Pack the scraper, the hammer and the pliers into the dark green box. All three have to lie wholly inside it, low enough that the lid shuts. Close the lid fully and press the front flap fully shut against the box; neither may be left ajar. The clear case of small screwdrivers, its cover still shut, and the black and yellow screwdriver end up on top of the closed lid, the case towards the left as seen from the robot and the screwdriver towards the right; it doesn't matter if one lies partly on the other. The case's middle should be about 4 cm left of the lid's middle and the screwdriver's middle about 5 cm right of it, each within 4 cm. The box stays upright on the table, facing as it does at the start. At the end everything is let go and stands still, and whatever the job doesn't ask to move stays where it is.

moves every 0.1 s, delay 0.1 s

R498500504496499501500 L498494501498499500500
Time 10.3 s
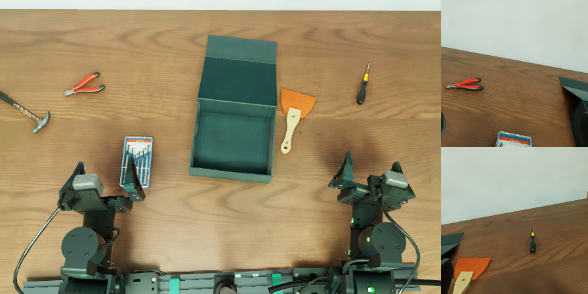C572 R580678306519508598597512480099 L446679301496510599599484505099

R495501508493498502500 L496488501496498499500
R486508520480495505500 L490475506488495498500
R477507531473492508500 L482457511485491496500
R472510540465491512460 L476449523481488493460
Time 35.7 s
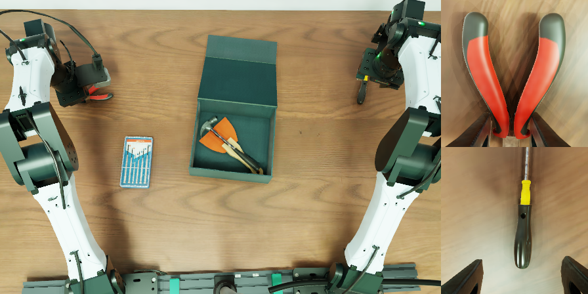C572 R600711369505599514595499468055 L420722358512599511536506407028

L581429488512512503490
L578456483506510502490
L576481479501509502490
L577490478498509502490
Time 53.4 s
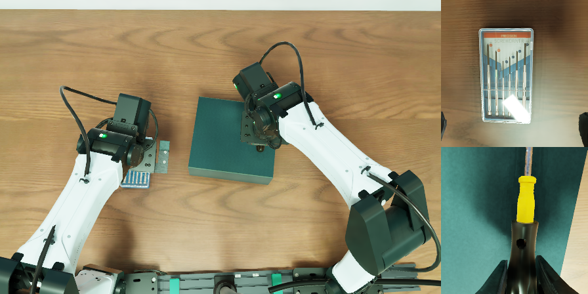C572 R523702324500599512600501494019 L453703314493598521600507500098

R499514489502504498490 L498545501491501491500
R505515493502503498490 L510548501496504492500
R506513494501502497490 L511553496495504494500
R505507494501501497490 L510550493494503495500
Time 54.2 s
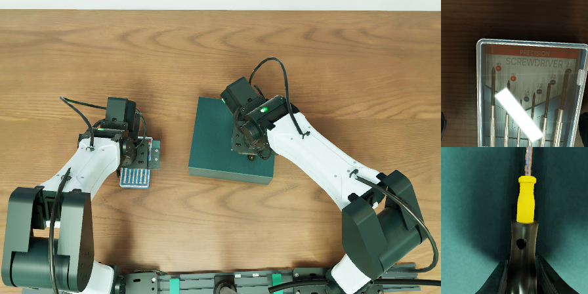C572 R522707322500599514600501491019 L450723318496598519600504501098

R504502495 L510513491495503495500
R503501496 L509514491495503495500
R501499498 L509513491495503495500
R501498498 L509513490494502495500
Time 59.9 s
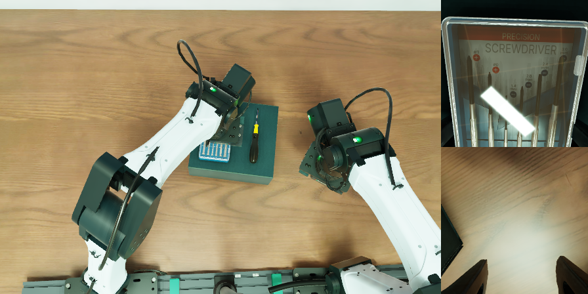C572 R559698304506599509587499451048 L502707328502599515600500491070

L500497501500500500528
L503485504502500499522
L505474507504500497500
L503463506503499497500
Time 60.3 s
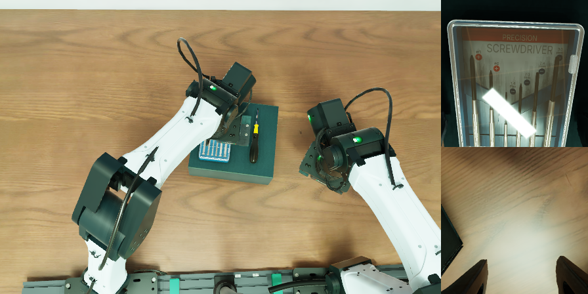C572 R559698304506599509587499451048 L502705329502599515600499491096

L499456501
L480470501500495499500
L462486501499490500500
L440492507498483500500
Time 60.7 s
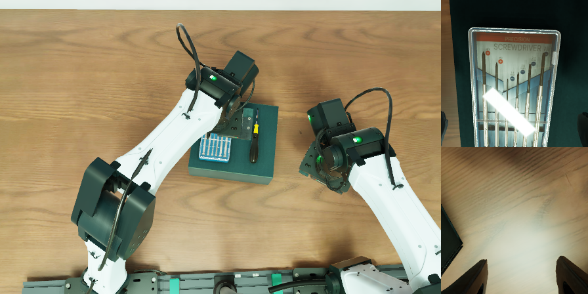C572 R559698304506599509587499451048 L501698329501599514600500492096

L423494512498477500500
L420496513498476500500
L424498509499478499500
L447499502499485499500
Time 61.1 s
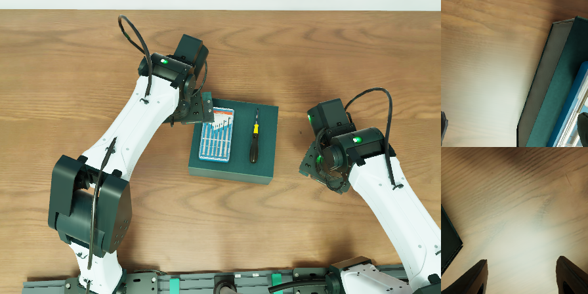C572 R559698304506599509587499451048 L477698335496599511599502516096

L468498498500491499500
L487495497501496498500
L494494496501498498500
L497494496
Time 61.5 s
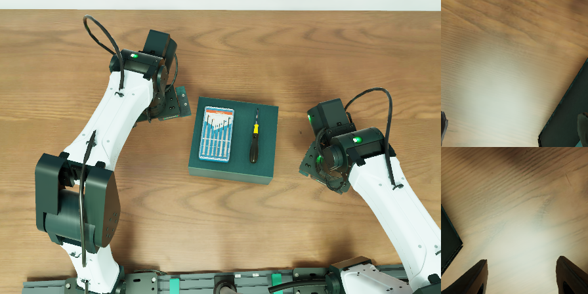C572 R559698304506599509587499451048 L467700336495599509596503526096

L497494496
L497494496
L497494496
L497494497
L498495499
L500498500
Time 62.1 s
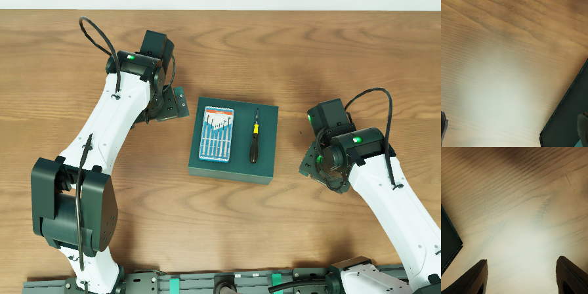C572 R559698304506599509587499451048 L466698335495599510596502527096

hold
hold
hold
hold
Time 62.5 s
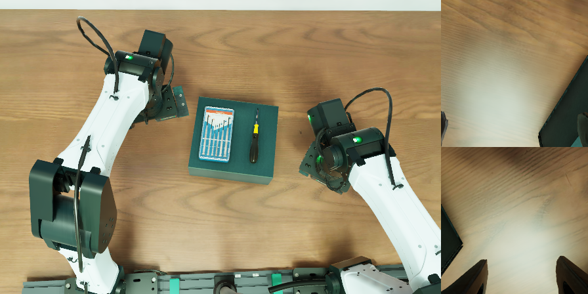C572 R559698304506599509587499451048 L466698335496599510596501528096

hold
hold
hold
hold
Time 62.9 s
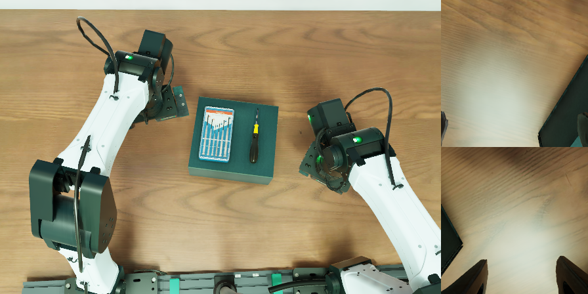C572 R559698304506599509587499451048 L466698335496599510596501528096

hold
hold
hold
hold
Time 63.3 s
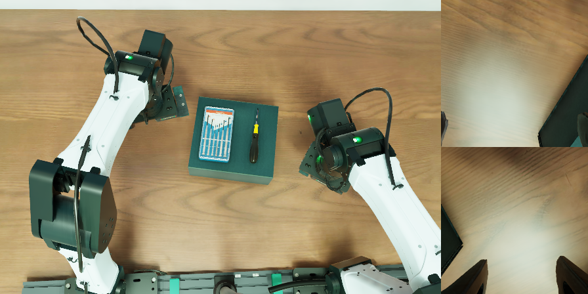C572 R559698304506599509587499451048 L466698335496599510596501528096

hold
hold
hold
hold
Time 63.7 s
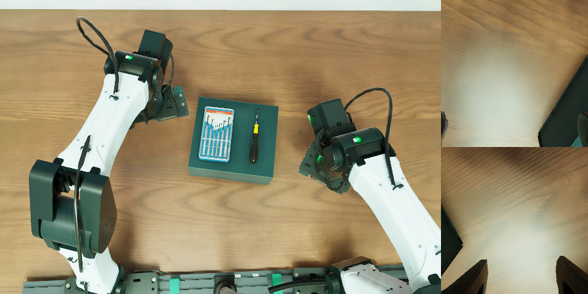C572 R559698304506599509587499451048 L466698335496599510596501528096

done
